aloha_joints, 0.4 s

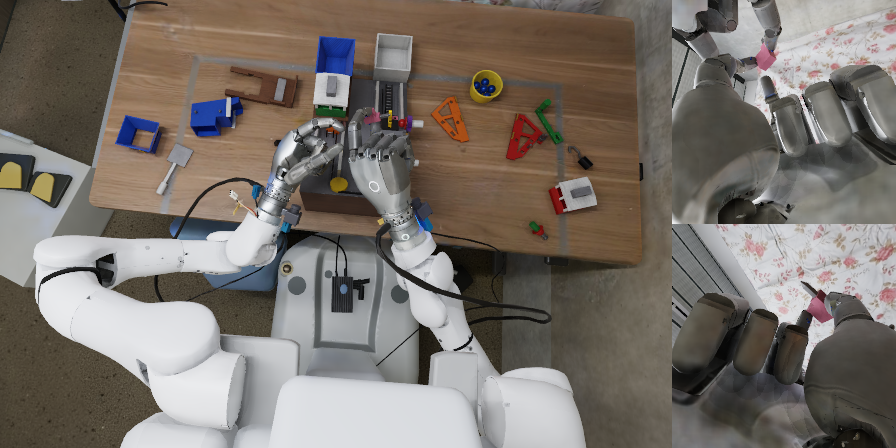R joints -81 -19 -30 -143 -143 -9 0, 432 7 374, 99 -9 -13, -15 -36 -92, 18, tips -58 -148 234, -57 -176 236, -29 -143 139, -8 -144 134, 11 -149 126. L joints 5 71 112 -125 -31 -58 53, 397 60 358, 9 -90 43, 96 -3 -28, 31, tips -65 146 221, -64 187 222, -33 153 124, -12 156 120, 8 161 112. Camera 107 43 1037, 20 2 -98, 8 -100 0
[0.086, 1.235, 1.960, -2.188, -0.546, -1.015, 0.925, 0.32, -0.065, 0.146, 0.221, -0.064, 0.187, 0.222, -0.033, 0.153, 0.124, -0.012, 0.156, 0.120, 0.008, 0.161, 0.112, -1.406, -0.329, -0.525, -2.496, -2.504, -0.157, -0.006, 0.18, -0.058, -0.148, 0.234, -0.057, -0.176, 0.236, -0.029, -0.143, 0.139, -0.008, -0.144, 0.134, 0.011, -0.149, 0.126]

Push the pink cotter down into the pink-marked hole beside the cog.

[0.203, 1.170, 1.840, -2.224, -0.630, -0.974, 0.962, 0.35, -0.065, 0.146, 0.221, -0.064, 0.187, 0.222, -0.033, 0.153, 0.124, -0.012, 0.156, 0.120, 0.008, 0.161, 0.112, -1.406, -0.327, -0.529, -2.494, -2.507, -0.159, -0.005, 0.00, -0.058, -0.147, 0.234, -0.057, -0.175, 0.236, -0.029, -0.143, 0.139, -0.008, -0.144, 0.134, 0.011, -0.149, 0.126]
